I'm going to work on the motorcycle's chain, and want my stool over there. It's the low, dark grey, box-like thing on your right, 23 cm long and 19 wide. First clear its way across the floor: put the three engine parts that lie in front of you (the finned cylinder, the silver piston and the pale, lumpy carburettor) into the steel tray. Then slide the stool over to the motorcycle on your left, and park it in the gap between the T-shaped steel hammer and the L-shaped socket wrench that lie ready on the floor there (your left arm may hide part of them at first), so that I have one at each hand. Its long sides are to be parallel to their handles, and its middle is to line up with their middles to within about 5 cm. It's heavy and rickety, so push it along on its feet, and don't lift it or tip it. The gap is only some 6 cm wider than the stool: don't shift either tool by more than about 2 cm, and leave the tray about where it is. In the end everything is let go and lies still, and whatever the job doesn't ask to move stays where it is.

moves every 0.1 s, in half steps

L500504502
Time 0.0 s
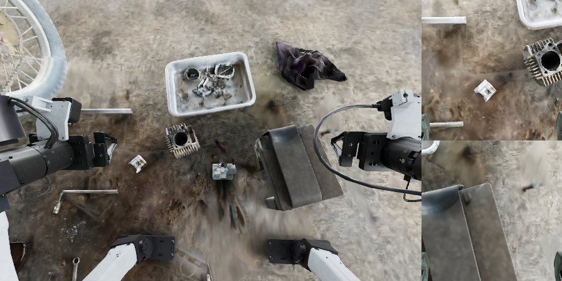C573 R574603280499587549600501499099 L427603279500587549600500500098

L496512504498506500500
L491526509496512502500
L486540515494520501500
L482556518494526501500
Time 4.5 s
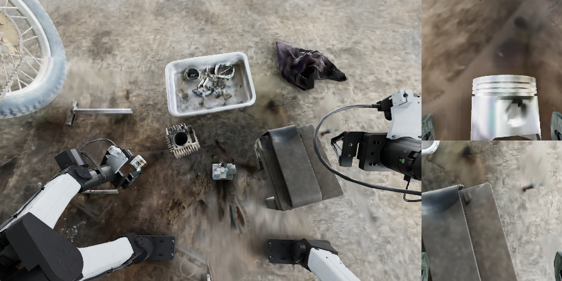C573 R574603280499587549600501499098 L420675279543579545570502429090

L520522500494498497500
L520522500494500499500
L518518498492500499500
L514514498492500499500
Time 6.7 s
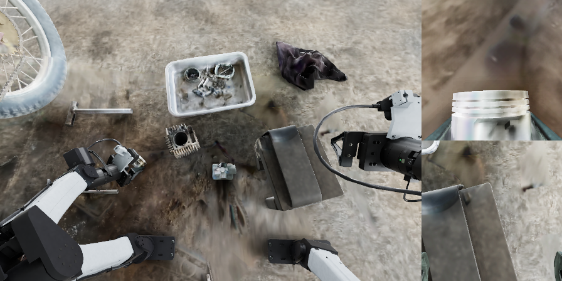C573 R574603280499587549600501499098 L423678279544580541570498429051

L505424511
L503390525508500505490
L496366540515498508490
L496362540515498508490
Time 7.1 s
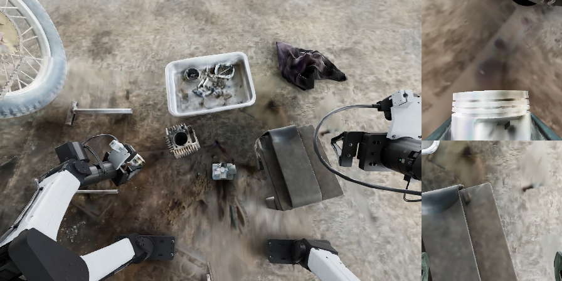C573 R574603280499587549600501499098 L425666279545581538570495429051

L500366534513498506490
L500368532513498506490
L499402528513498506490
L496436522513498506490
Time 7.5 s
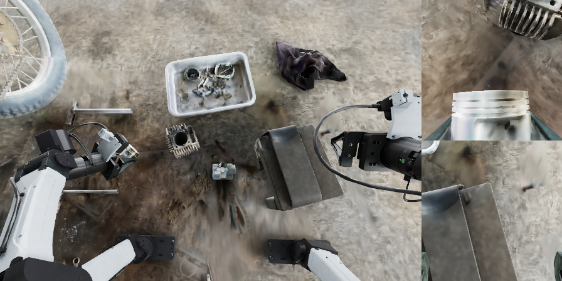C573 R574603280499587549600501499098 L426651282544580540570497429051

L497462512510498503490
L497468508508500503490
L497466510510500503490
L497466510510500503490
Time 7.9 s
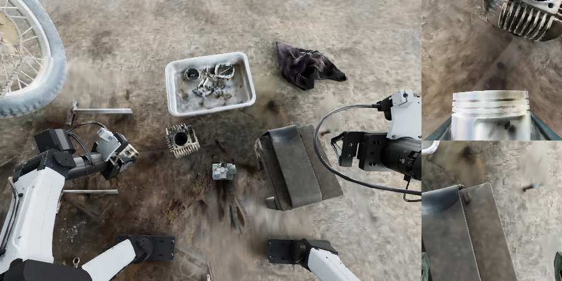C573 R574603280499587549600501499098 L426650282544581540571496429051

L497470510510500503490
L499480506506500503490
L500490502
hold
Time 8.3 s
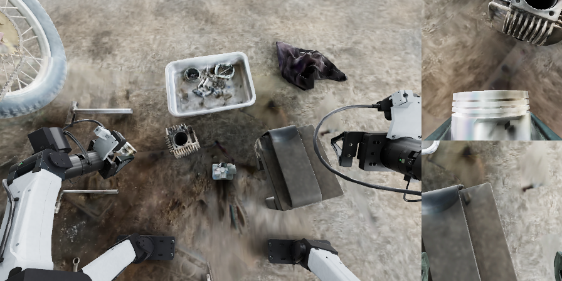C573 R574603280499587549600501499098 L426647283543580542571500429051

hold
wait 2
L511500509
L520500518502498498490
L538500536502496498490
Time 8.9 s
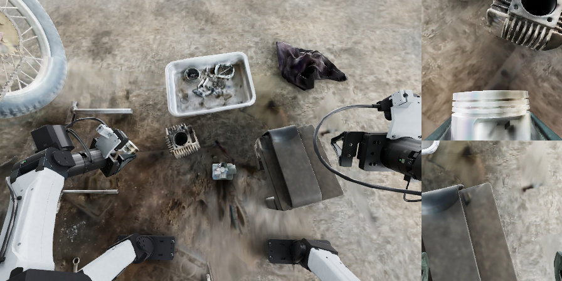C573 R574603280499587549600501499098 L428647285543579543570501429051

L551502548502492498490
L563506551498488496490
L543510533492486495490
L541516531491482495490
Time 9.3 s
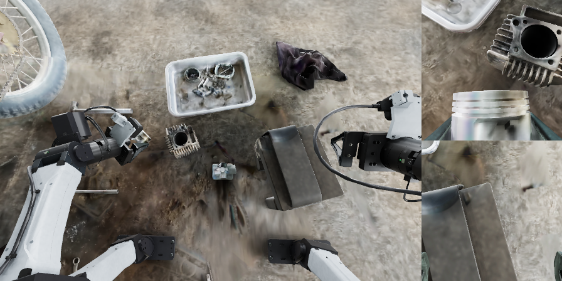C573 R574603280499587549600501499098 L438645294543577547571503429051

L542518541492482497490
L553522550492484497490
L536528536488484497490
L534526542490482499490
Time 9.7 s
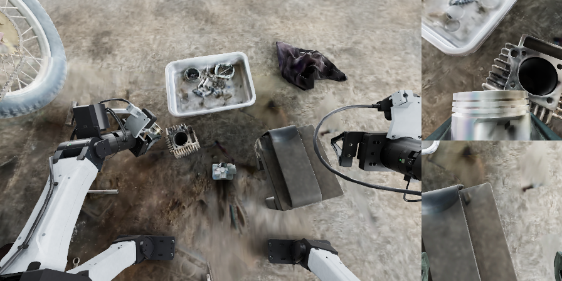C573 R574603280499587549600501499098 L447645300544576548573502431051

L538518553494482501490
L549516562496484502490
L533520548494484501490
L531522548494482501490
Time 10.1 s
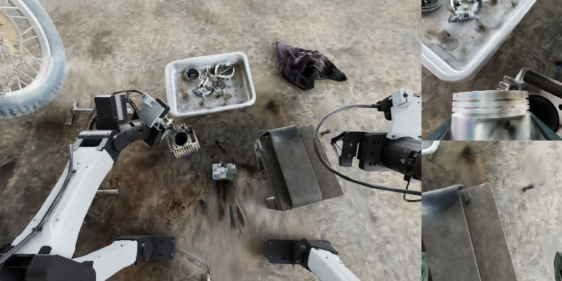C573 R574603280499587549600501499098 L456645308542576550576501435051

L536522556496482502490
L549520566498484502490
L533522550496486502490
L531524550496484502490
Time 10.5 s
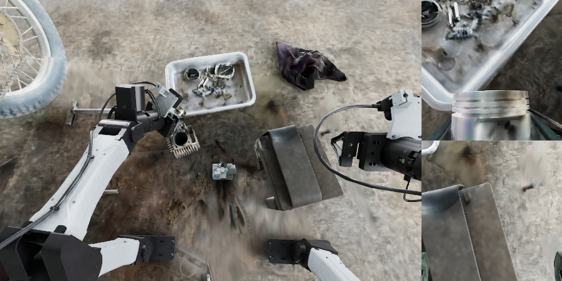C573 R574603280499587549600501499098 L465645316541575551578500437051

L536524558498482504490
L549526568500484502490
L535528550498486504490
L530530552498484504490
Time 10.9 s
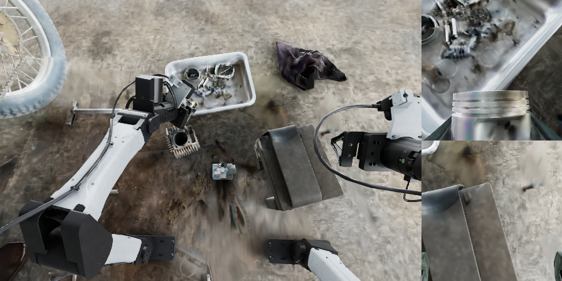C573 R574603280499587549600501499098 L474646323540575553580500440051

L536528558500482504490
L549530568502484504490
L535532550500486504490
L532534552500484504490
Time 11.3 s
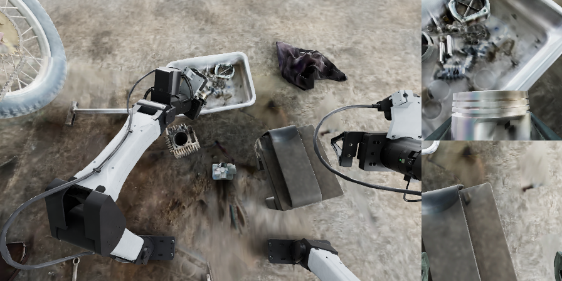C573 R574603280499587549600501499098 L483647330539574555582500442051

L535534560500482504490
L549536570502482504490
L534538552500486504490
L527538547500486504490
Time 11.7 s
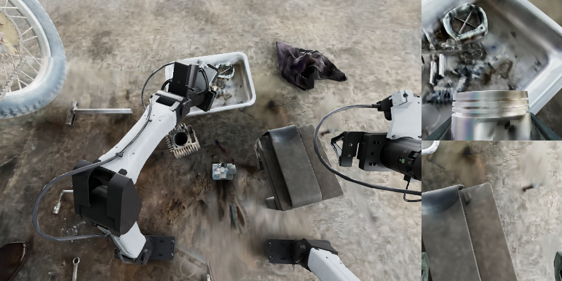C573 R574603280499587549600501499098 L492649339537573557584499446051

L526534551502484504490
L534536556502484504490
L540544553500486504490
L539548551499486506490
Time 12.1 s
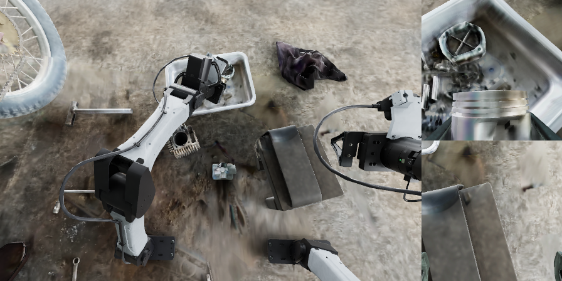C573 R574603280499587549600501499098 L500650347536571560586499449051

L536548552499484506490
L534548552499484506490
L536548554499484506490
L532556552499484506490
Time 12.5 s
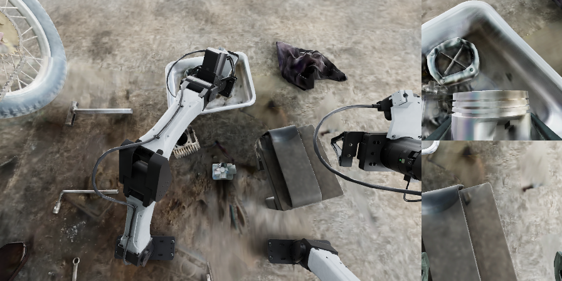C573 R574603280499587549600501499098 L509653355535571562588499452051

L531564550499484506490
L520580540495486508490
L512592534493488509490
L499602524491490511490
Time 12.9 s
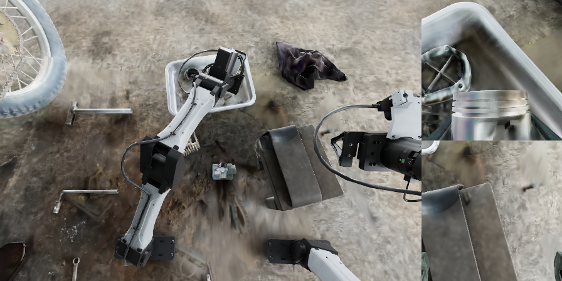C573 R574603280499587549600501499098 L515660360532572561589498455051

L494606519493492511490
L489598513493492509490
L489592511495492509490
L489580511499494508490
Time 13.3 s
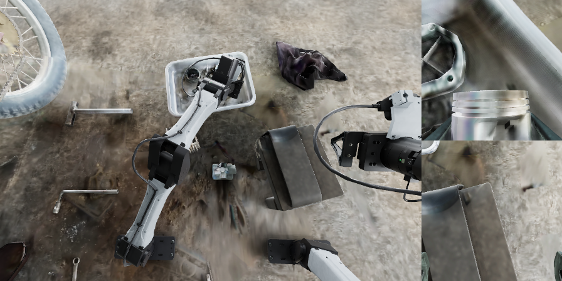C573 R574603280499587549600501499098 L515671361531575559590498455051

L489574511501494506490
L485566504499494508490
L481572494493494511490
L481564494493494511490
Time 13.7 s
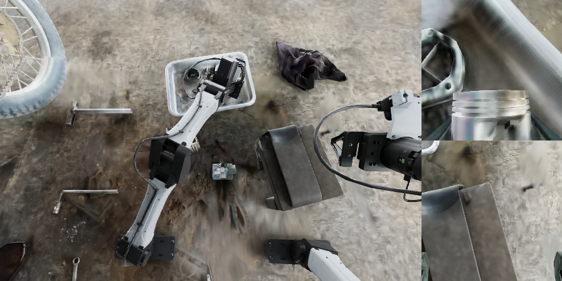C573 R574603280499587549600501499098 L516672363532573561590498455051

L482562496493494511490
L482562496493494509514
L482560496495494509512
L484552496495494509510
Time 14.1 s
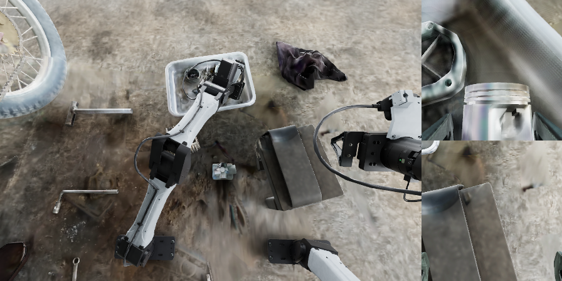C573 R574603280499587549600501499098 L515675363530574561590500457062

L487544494495496508500
L492528497495498506500
L496514498
L498484496502500500500
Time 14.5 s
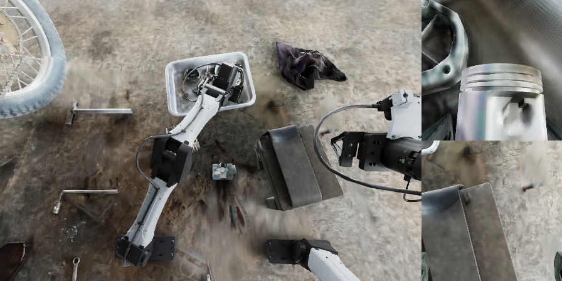C573 R574603280499587549600501499098 L514679362527575560591501458062

L497466494502500498500
L494434485506500497500
L490404479509500495500
L487376472511500495511
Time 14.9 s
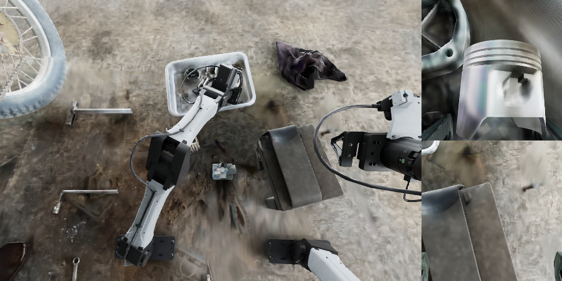C573 R574603280499587549600501499098 L511678359525577559591502459064

L491348475515502492511
L498360484515502490524
L498362478513504489519
L492372463509504493509
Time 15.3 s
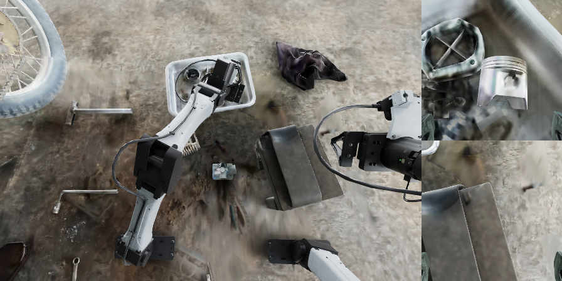C573 R574603280499587549600501499098 L509665355525575562591503459091

L495396469507504493500
L502408482509504491500
L507428493509504491500
L507444493507504493500
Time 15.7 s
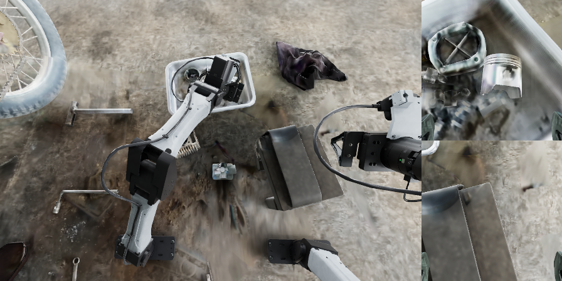C573 R574603280499587549600501499098 L508660353525574562591503459091

L509446493507504493500
L509444495507504493500
L508446497507504493500
L508456497507502495500
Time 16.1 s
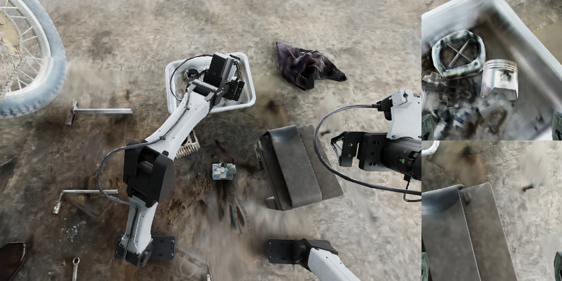C573 R574603280499587549600501499098 L508655353527572564591502459091

L504478496
L502496498
L500508500
L500510500
L500510502
L500510502
L500508502
L500508502
L500508502
L500508502
L500508502
L499508494498504502500
L499510474495512508500
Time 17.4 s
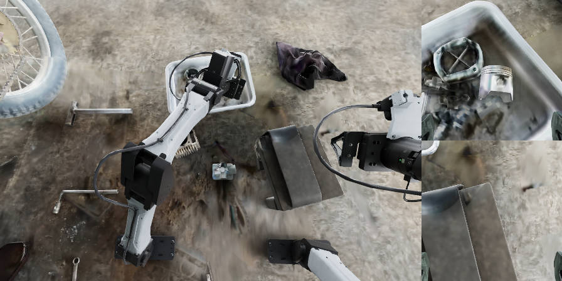C573 R574603280499587549600501499098 L509653352528572564591502458091

L498512443490526515500
L498502409489540523500
L499478379491556525500
L498464355493570525500
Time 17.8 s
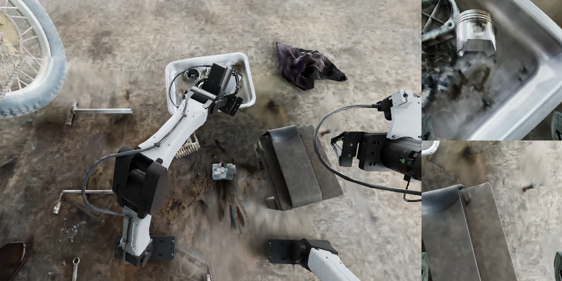C573 R574603280499587549600501499098 L507659336529582549581506442091

L492470334491580525500
L484484319489586525500
L477496308490590521500
L471500308490590515500
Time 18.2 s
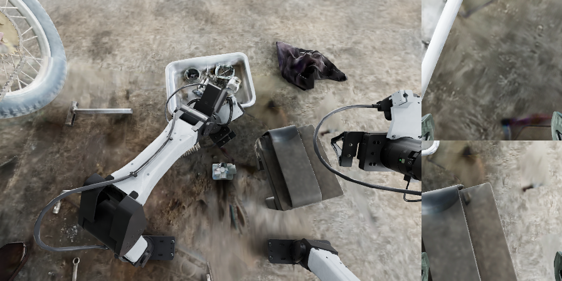C573 R574603280499587549600501499098 L502659305533591527551507414091

L466500315489586509500
L467502331490580503500
L472502354492570499500
L479502383494558497500
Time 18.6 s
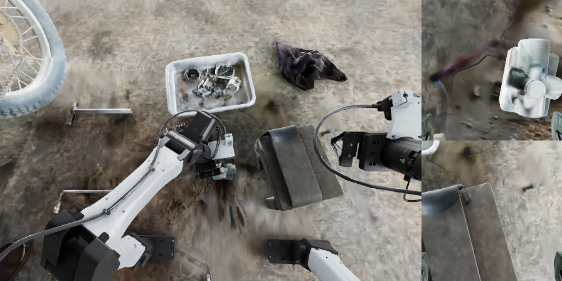C573 R574603280499587549600501499098 L495661279535594507517501402091

L489498422496542496500
L497494457499528494500
L500492478501516494500
L500492484500510496500
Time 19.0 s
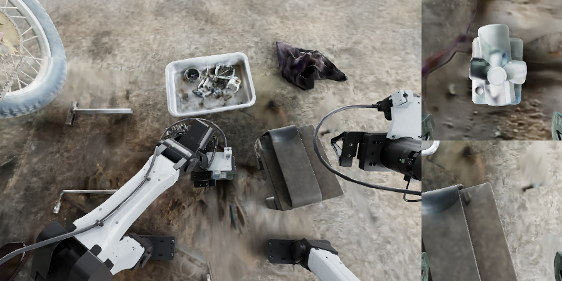C573 R574603280499587549600501499098 L494661273536593502505500400091

L500492486500508496500
L501492488498506496500
L501492488498506496500
L501492492
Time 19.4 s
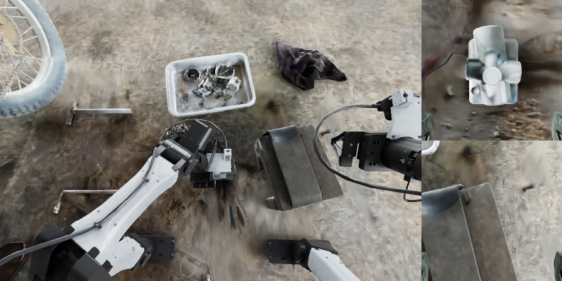C573 R574603280499587549600501499098 L494661272537593501503500400091

L501496494
hold
hold
hold
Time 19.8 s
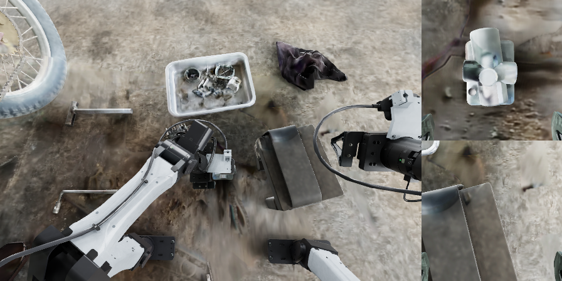C573 R574603280499587549600501499098 L494660271538593500502500400091

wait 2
L506512503
L513522506
L523544507
L530564505
L524578499493498505500
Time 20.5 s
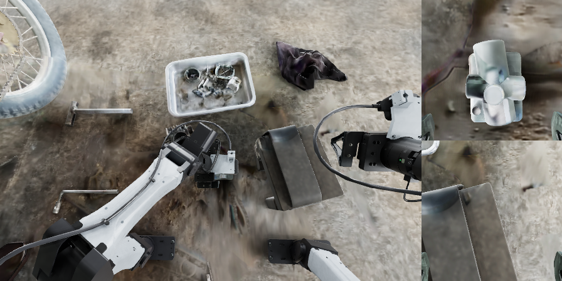C573 R574603280499587549600501499098 L498663272540592503500503400091

L519574496493498507500
L514560500495496506500
L508544501495496506500
L506542501495496506500
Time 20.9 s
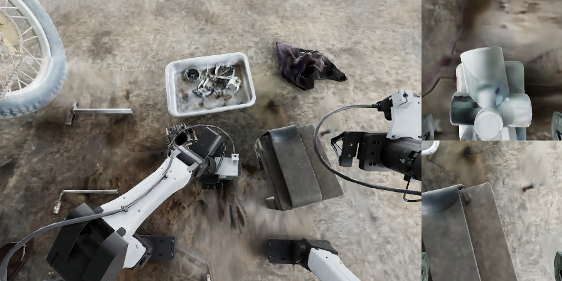C573 R574603280499587549600501499098 L501671271540592501499501400091

L508540503497496506500
L508542501497496506500
L504540500497496506500
L504538502497494506500
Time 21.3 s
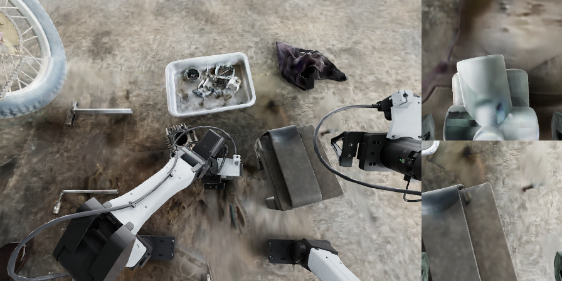C573 R574603280499587549600501499098 L502674271540592501499501400091

L502538502497494506500
L504540502497496508500
L500536502497496508500
L500530504497496506500
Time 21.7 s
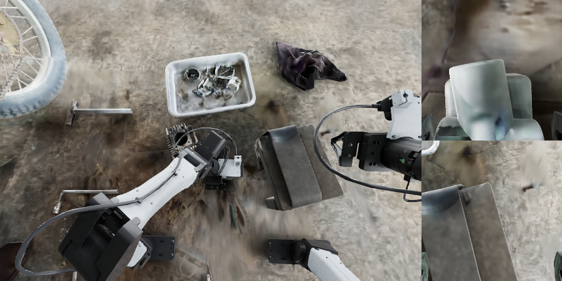C573 R574603280499587549600501499098 L503677271540592500499500400091

L497522506499496506500
L498522504499496506500
L498522504499496506500
L498522504499496506500
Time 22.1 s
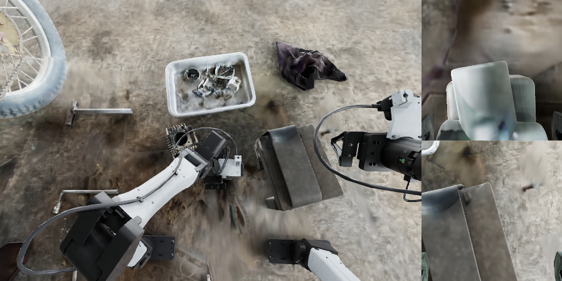C573 R574603280499587549600501499098 L503678271539592500500500400091

L496518502499496506500
L498512502
L500504502
hold
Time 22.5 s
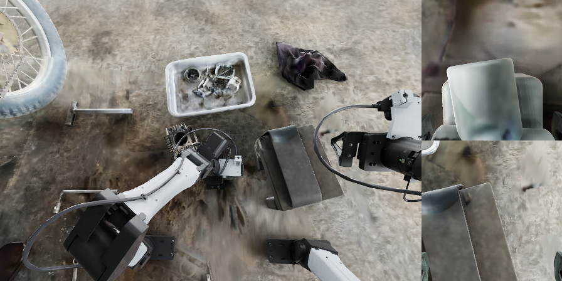C573 R574603280499587549600501499098 L503680272537593501501500400091

hold
hold
L500500500500500500460
L500500500500500500460
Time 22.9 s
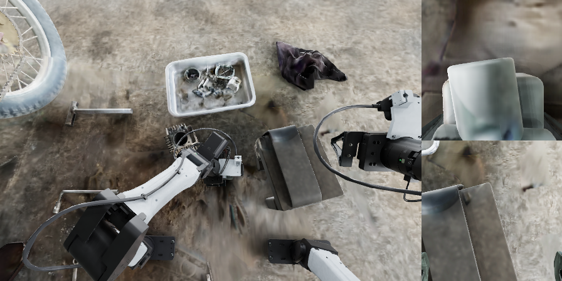C573 R574603280499587549600501499098 L503680272537593501501500400063

L500500500500500500460
L500500500500500500460
L500500500500500500460
L500500500500500500460
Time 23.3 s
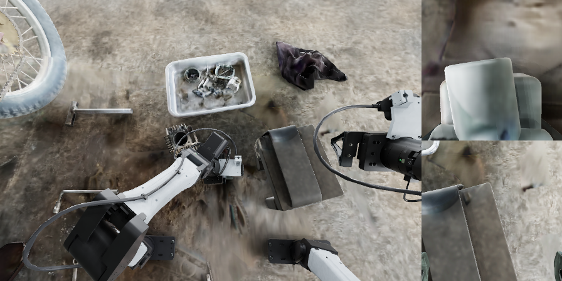C573 R574603280499587549600501499098 L503680272537593501501500400055

L499482506
L499464510
L500432520
L504400533505500494490
L515374546509502489490
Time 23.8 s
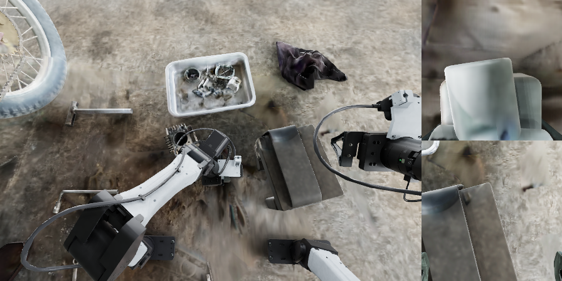C573 R574603280499587549600501499098 L500676269530595493502492400055

L522354559516502484490
L522378555518502482490
L519408542518502480490
L513434528514502483490
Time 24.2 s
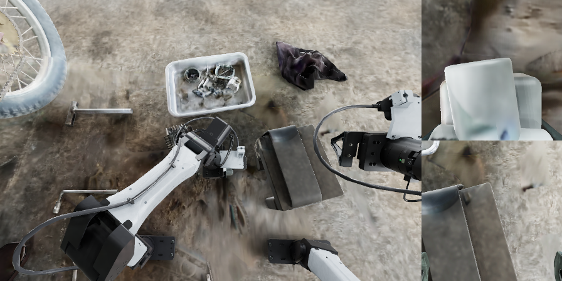C573 R574603280499587549600501499098 L502666274531595495501494400055

L510442521512502485490
L510442519512502485490
L510442521512500485490
L512446519512500485490
